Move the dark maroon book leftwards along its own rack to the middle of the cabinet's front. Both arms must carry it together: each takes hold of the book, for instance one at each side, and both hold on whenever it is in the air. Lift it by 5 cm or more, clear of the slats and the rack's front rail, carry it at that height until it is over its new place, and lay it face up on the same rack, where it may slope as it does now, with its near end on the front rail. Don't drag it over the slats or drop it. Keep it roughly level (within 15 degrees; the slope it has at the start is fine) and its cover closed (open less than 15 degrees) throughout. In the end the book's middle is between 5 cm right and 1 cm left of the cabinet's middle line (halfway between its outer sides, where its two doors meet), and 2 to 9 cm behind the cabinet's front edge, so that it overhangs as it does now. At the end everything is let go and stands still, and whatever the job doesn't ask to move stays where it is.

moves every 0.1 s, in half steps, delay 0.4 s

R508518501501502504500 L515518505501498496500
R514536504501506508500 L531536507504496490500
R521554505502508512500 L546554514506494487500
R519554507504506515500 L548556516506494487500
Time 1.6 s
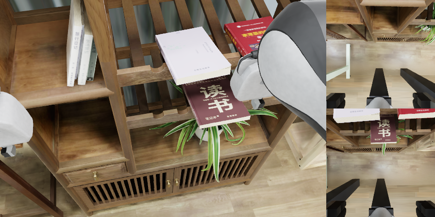C556 R551608323500600500598500518079e574555206 L428610298502600498598498520078e451555181

R517546507504506513500 L542546513506496489500
R517546505504506513500 L542546515504496488500
R519548507504508513500 L544548515504494488500
R519548507502508512500 L544548515504494488500
R519548509502506512496 L544548517506494489500
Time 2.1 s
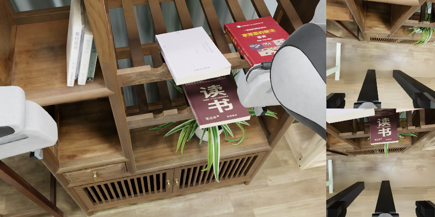C556 R554618325491600501599508513078e575556205 L437620300511599502597489524078e449555181

R516548511502506514500 L544548517506494487500
R518548511504506515500 L544548517506494487500
R519548509504508515500 L544548519506494487500
R516548511504508515500 L545548519506494487500
R516546511502506512500 L544548519504494486500
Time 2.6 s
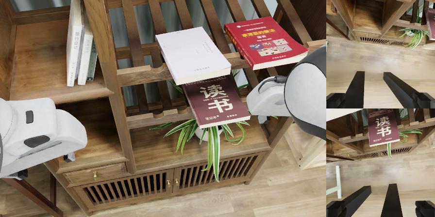C556 R559630326480598504598519507074e576555206 L448631303521598506594478527078e447554184

R518546513502508512500 L543548521504494486495
R516546515504508515500 L543546523506494485495
R516546511504506515500 L541546521506494487500
R516548513504508515500 L541548521506494487500
R514546516504510515500 L545544523506494485500
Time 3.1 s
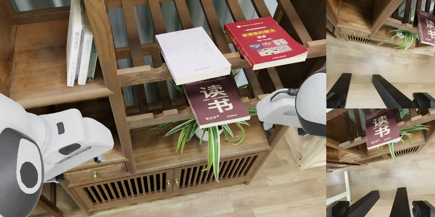C556 R564643329468594508595532499071e578553213 L460645308533594512588465531075e444550193

R514546514504508515500 L543544523506494485500
R514546514502506514500 L541546525506494485500
R515544519503508517500 L542544529507494483500
R517542519504508515500 L542544527506494485500
R515544519504508515496 L542546529506492485500
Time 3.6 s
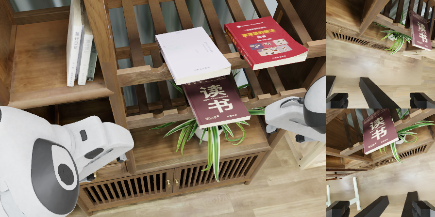C556 R568654331458590513590543494071e581550221 L470655313542589518582454533071e442547206

R513544520503510517500 L544544531507492483500
R515544521503510517500 L540542529506494485500
R515544521503508517500 L540544531506494485496
R512542524505510519500 L541540533509492481500
R517540523505510517500 L540542531509492483500
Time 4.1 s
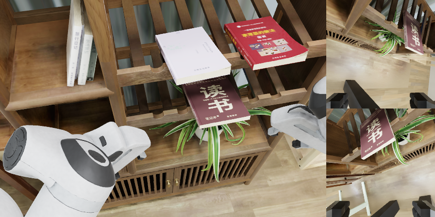C556 R572666335446582520581557487064e583548238 L482668319554580526572440536071e446547227

R514542525503510517500 L541544533506492485500
R508540528503510519500 L543540537507490483500
R512540526505510517500 L539538535509492483500
R510540528505510519500 L539542537509492481500
R509538530506512523500 L540538541509490479500
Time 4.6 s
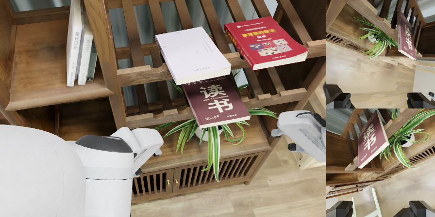C556 R575676339437573526571568483064e577548257 L492677326562571533561430536066e453550243

R512538528505512521500 L536538540509490481500
R507540532505512521500e497550579 L536540540507492481500
R500534538504512523500e510548566 L539534545508490477500
R503530531505512519500 L532532542509490481500
R503532533505512521500 L532532542509490479496
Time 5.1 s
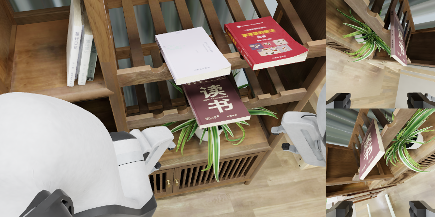C556 R578686346428559536556580478064e563557283 L502687335570557542545418535066e459558258

R493528541506514525500 L535526546510490475500
R497524534503510521500 L524522540509492481500
R497522530503510519496 L519522535506492485500
R491508533503512519500 L519510535507490483500
R491512533503512519500 L518512537507490483500
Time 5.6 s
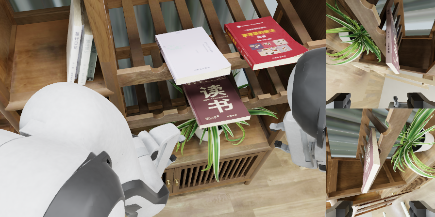C556 R578694355422541547533591476064e564569300 L512695347577536553523408531058e464569271

R497516520502506511500 L511516522504494488500
R497506520502506511500 L507506519504496490500e489520520
R495502521502506511500 L505500521504496490500e487516516
R491504519502506511500 L504504523504496490500
R494508515503504509500 L506508515503496492500
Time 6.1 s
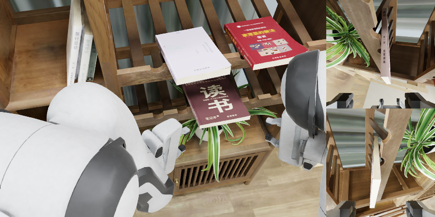C556 R576698362421528555517596476057e567577307 L517700354577523559508404527060e465578279

R496504514503506509500 L506504513503496492500
R498502514501506508500 L504502515503496492500
R495504515501504508500 L503504517503496492500
R496502514 L504504513503496494500
R499504506 L503502507
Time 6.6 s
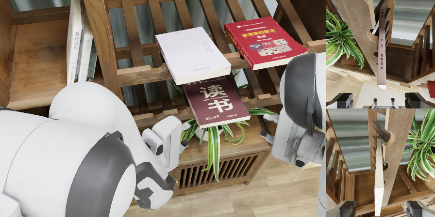C556 R574699366422521559508597477057e568581310 L518699359577516562500403524060e464582283

hold
hold
hold
hold
hold
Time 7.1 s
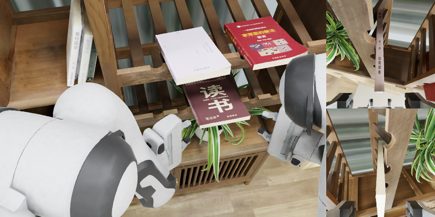C556 R574699368422518560505597477057e568582311 L519700361576512564496403522060e465584285

R482504513 L518504515
R461508528 L534506528
R468508523 L530506525
R474508522500502498490 L525506520498500500488
R483504518500502500490 L519504519498500500488
R474506520500500500493 L526504525500500500494
R481506515498500500509 L520504515500500500508e494514509
R490506513500500500490 L513504510500500500489e489510508
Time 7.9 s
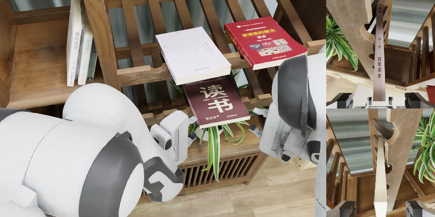C556 R568700372422517561504597478056e566583311 L524701365576511564496403522057e466587286

R490504511500500500489 L508502513500500502489
R486504512500500500494 L512502514
R486504512500500498508 L517504509498502500506
R488504510 L513504508
R488504510 L510504512
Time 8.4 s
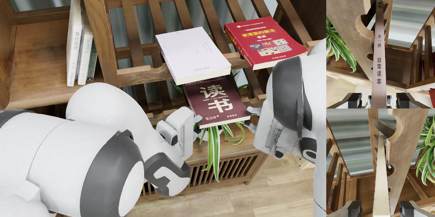C556 R564701375423517561504597478034e564584312 L528701369576511565495403522034e466590287

R488506510 L512502512
R495504507498500500465 L509502506500500502464e491506507
R499502504498500500465 L504502503500500502464e489504506
R502500502500500500479 L498500502500500500480
R500500502500500500483 L498500502500500500484
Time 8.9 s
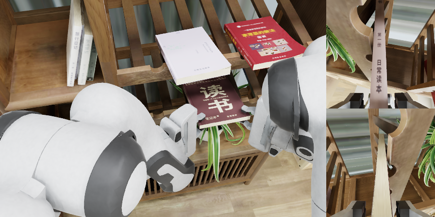C556 R560702378423517561504598479034e563584312 L531702371576511564495403522036e467592288

R502500502500500500483 L498500502500500500484
R502500502500500500483 L498500502500500500484
R502500502
R502500500
hold
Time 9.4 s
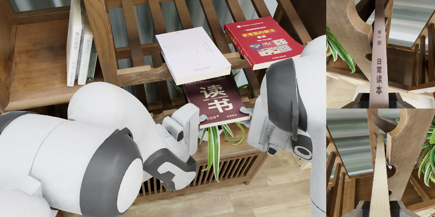C556 R560702378422517561504597478017e562584312 L532702372576511564496403522017e466592289

hold
R502486500 L498488500
R502472500504500501490 L498474500502500500490
R502450500506500501490 L498450500506500501490
R503438496508500501490 L500438498508500501490
R503438496506500501490 L501440496506500501490
R503444496506500501490 L501446496506500501490
R503464496 L499464496e481476491
R503476496 L499478496e483486495
R503492496 L499492496
R502494498 L500496498
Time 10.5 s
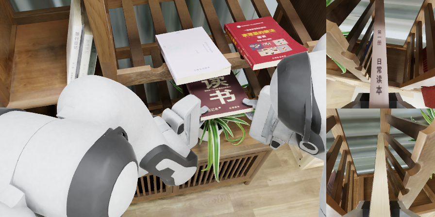C556 R560689379422513562503599483017e563577306 L532688372576508564497401517017e464585285

R502496498 L500496498
R502496498
R502496498
R502496498
R502496498
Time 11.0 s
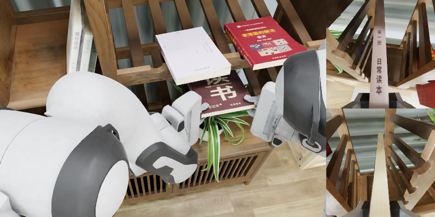C556 R560686379422512562503599484017e563574304 L532686372576508564497401516017e463582284

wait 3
R478500497 L476500496
R454500495502502500490 L452502494502500500490
R431500491 L429502491
R427502490 L425502490
R442500493 L438500492
R442498493 L440500492
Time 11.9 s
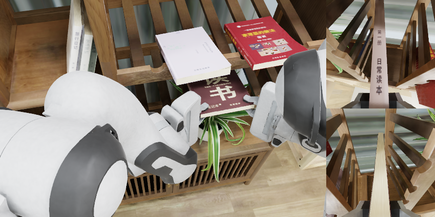C556 R557686378422512561503599484017e562573304 L530686371576508565497401516017e462581283

R438500492 L435500491502500500490
R439500490 L437502490
R462518496 L459518493
R486534498498502500490 L484534497498500500490
R500550502496502499490 L498550502496500499490
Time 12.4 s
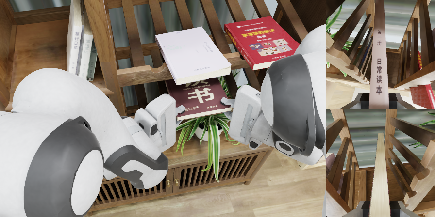C556 R540686376422512562503599485017e556571301 L513686369576508564497401515017e455578283

R499548504496500499490 L497546504496500499490
R501536506496500499490 L499536504496500499490
R504528503 L500528502
R502522502498502500490 L500522502498500500490
R502520502 L500520502
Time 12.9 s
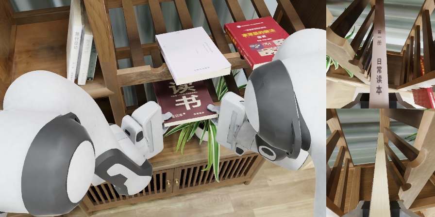C556 R533695375422514561503598482017e552575303 L505694368576509564496402518017e452581285

R502518502498502500490e511510510 L498518502498500500490
R502516502e511508510 L500516502
R502514502 L499514504
R503514505 L499514504
R502514502 L498514502
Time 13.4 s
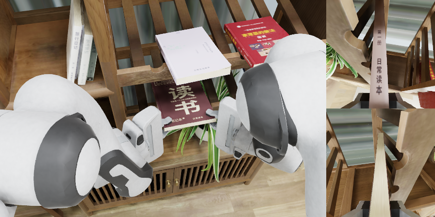C556 R533700375422516561504598480017e551579307 L505700368576510564496402520017e453586288

R502510502 L498510502
R502504502 L500504502
hold
hold
hold
